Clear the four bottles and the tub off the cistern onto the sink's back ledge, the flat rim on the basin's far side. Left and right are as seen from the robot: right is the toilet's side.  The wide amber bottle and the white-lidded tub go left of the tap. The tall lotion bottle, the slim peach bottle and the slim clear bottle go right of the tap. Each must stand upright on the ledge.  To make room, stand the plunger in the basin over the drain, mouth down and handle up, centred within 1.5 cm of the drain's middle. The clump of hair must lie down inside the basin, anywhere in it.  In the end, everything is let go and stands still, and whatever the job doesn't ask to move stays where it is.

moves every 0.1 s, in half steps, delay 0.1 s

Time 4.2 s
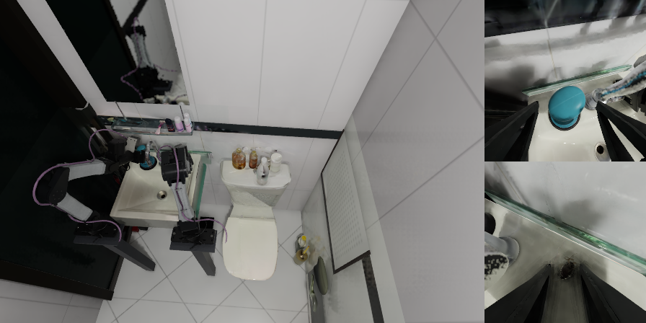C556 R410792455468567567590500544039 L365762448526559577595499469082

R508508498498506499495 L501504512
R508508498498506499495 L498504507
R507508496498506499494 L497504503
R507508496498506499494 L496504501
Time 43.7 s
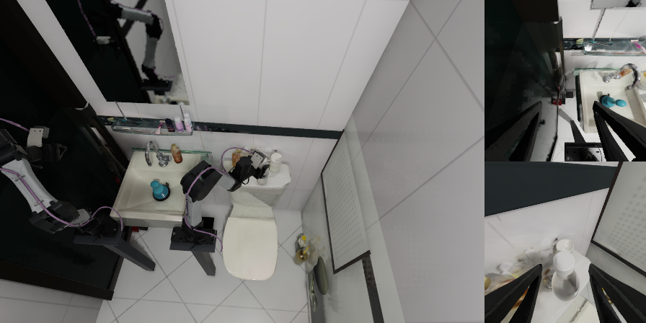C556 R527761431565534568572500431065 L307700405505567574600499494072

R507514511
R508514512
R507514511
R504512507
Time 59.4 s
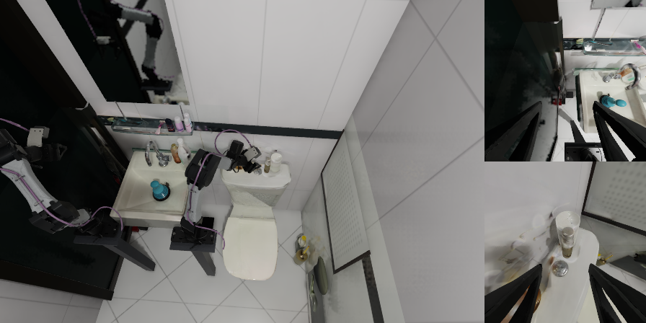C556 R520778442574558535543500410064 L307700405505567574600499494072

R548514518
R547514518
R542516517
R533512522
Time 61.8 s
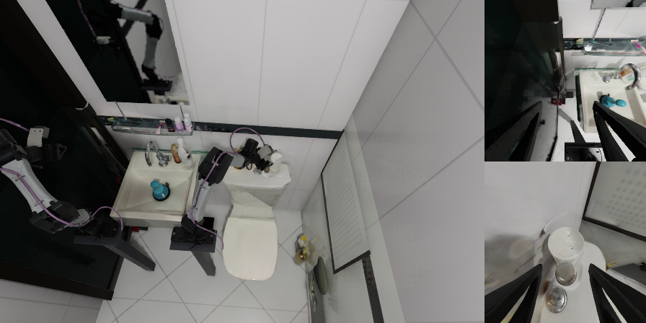C556 R538783449574558534542500409065 L307700405505567574600499494072

hold
hold
R500500500500502500460
R500500500500502500460
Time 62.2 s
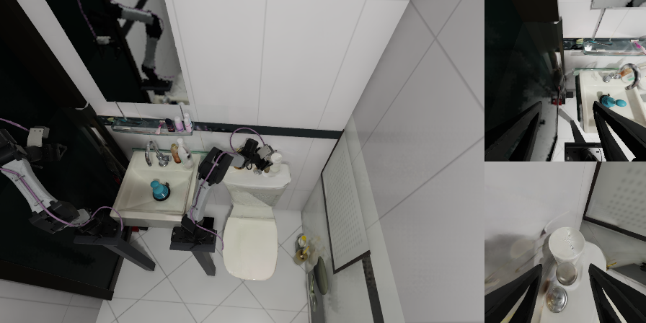C556 R538783449574558534542500409055 L307700405505567574600499494072

R500500500500502500460
R500500500500502500474
R502500499500502500476
R502500499499502498476
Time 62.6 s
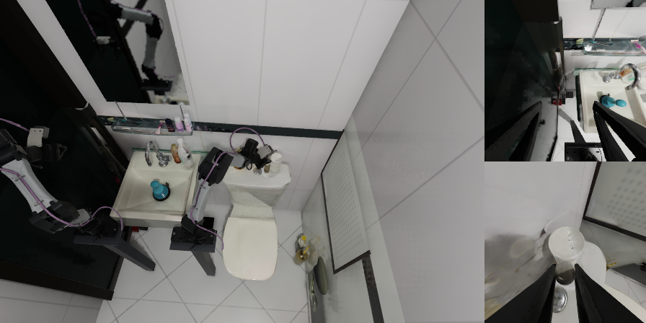C556 R538783449574558534542500409025 L307700405505567574600499494072

R501500498499502498476
R501486498
R503472497
R501444498
R501418498
R501420498
R504420501507502496490
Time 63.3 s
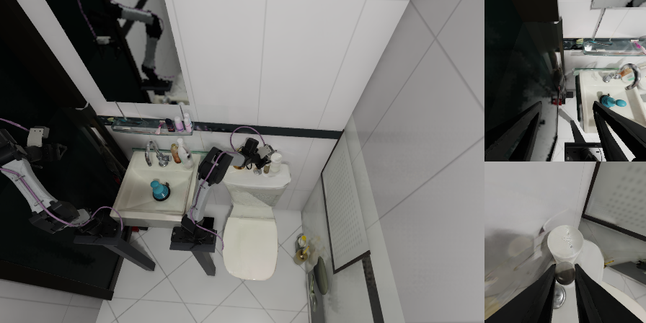C556 R537783448572561532542497409025 L307700405505567574600499494072

R508426506511502493490
R509430510512500490490
R509432510512500490490
R511430511514500490490
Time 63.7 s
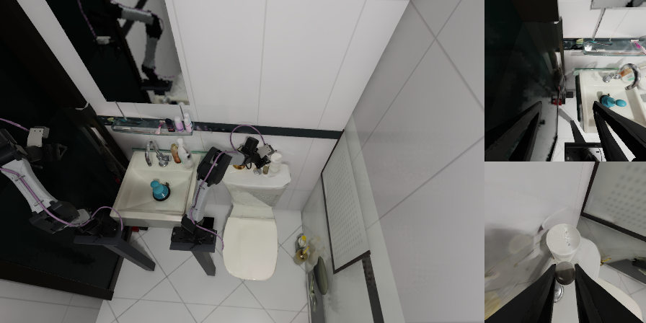C556 R537782447571563530542496409025 L307700405505567574600499494072

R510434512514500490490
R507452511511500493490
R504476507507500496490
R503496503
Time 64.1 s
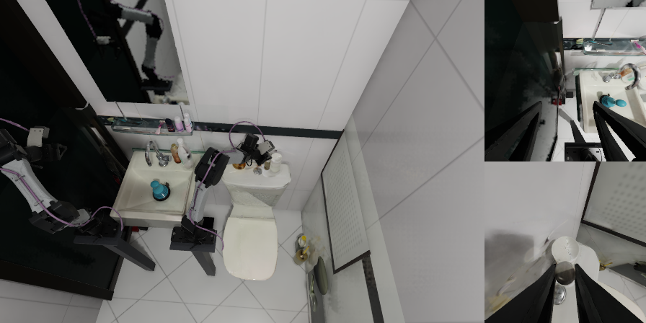C556 R538773448574558534542499409025 L307700405505567574600499494072

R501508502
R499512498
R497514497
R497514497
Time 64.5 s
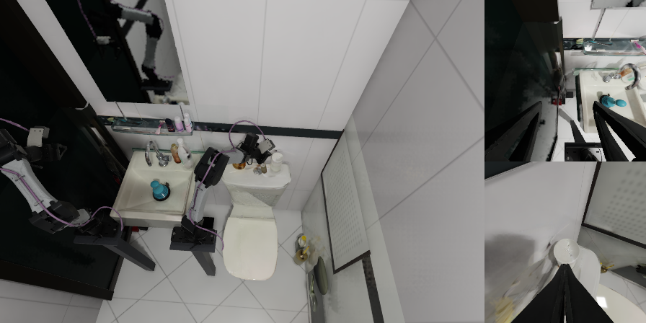C556 R538772449575557535542500409000 L307700405505567574600499494072

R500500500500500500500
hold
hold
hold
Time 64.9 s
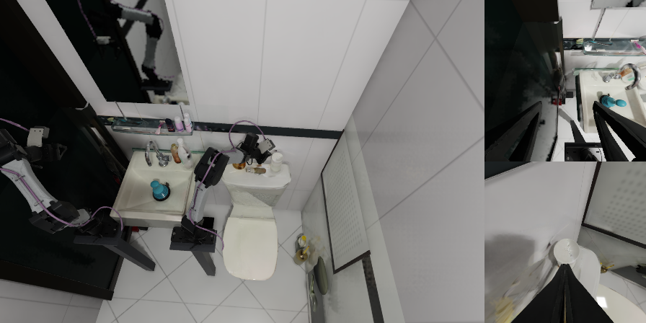C556 R538772449575557535542500409000 L307700405505567574600499494072

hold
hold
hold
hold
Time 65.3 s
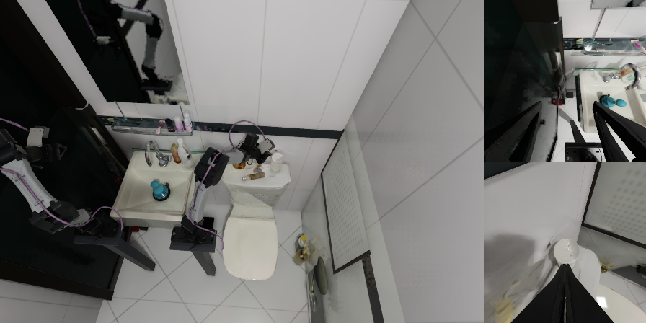C556 R538772449575557535542500409000 L307700405505567574600499494072

hold
hold
hold
hold
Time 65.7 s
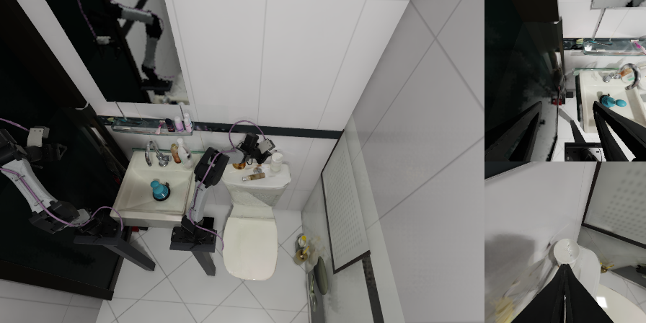C556 R538771449575557535542500409000 L307700405505567574600499494072

R484510494500502500500
R467520486500504500500
R444540470500510500500
R420556460498512501500
R398566453500516500514
R389566450503518497511
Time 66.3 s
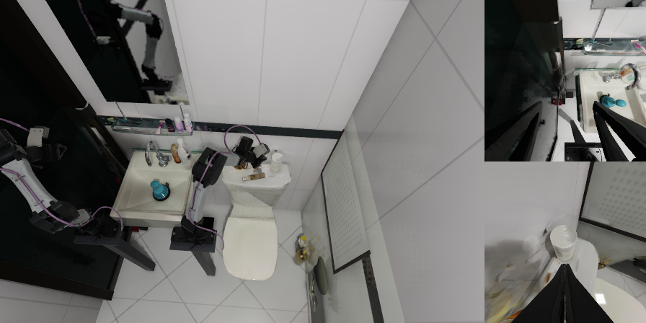C556 R530778445576557531539499408002 L307700405505567574600499494072

R391566445505522496529
R397562443507524494520
R411550448507526494531
R420544450507526494521
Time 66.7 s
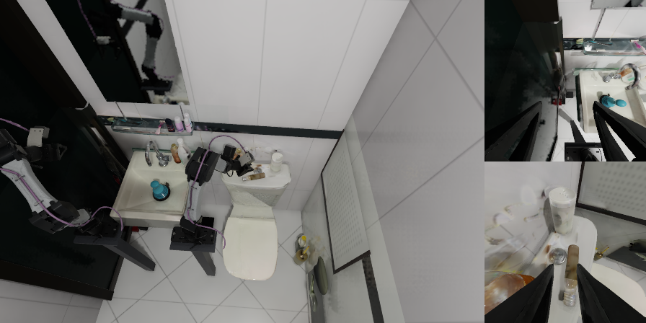C556 R511789438578557526533498406037 L307700405505567574600499494072

R438548455503522497516
R452560453499520498506
R471566456496516499500
R481572455490512501500
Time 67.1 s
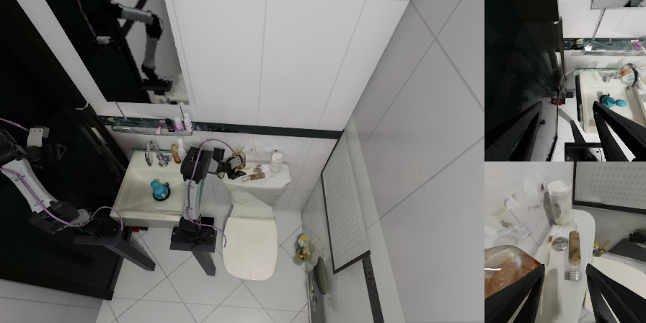C556 R501792437581554524526504403057 L307700405505567574600499494072

R489562460488508501500
R492546465488506501500
R491536467488504501500
R491536467487502499500
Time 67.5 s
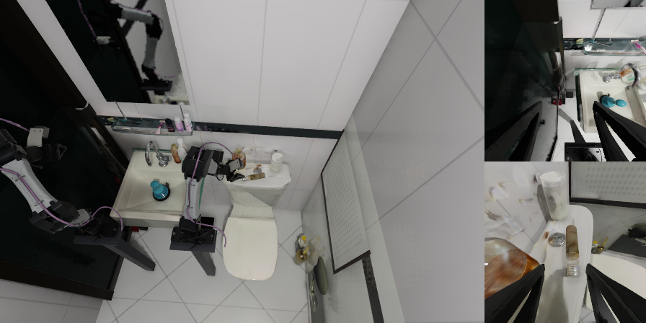C556 R500795435582553522522505403057 L307700405505567574600499494072

R491536467485502500500
R491536467485502500500
R492534471486502502500
R494524479490500501500
